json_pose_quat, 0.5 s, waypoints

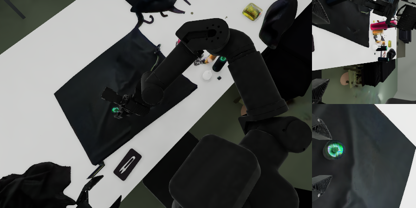R 475 9 157, 45 20 -87, 40 -92 0, 70. L 221 240 253, 3 -91 -41, -100 -3 0, 100. Camera 195 31 994, 18 -18 -97, -71 -71 0
{"right": {"position": [0.475, 0.009, 0.157], "rotation": [0.053, -0.947, -0.196, -0.250], "gripper": 0.070}, "left": {"position": [0.221, 0.240, 0.253], "rotation": [0.380, 0.601, -0.584, 0.390], "gripper": 0.100}}

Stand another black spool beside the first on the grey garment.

{"right": {"position": [0.424, -0.149, 0.158], "rotation": [0.048, -0.951, -0.199, -0.232]}}
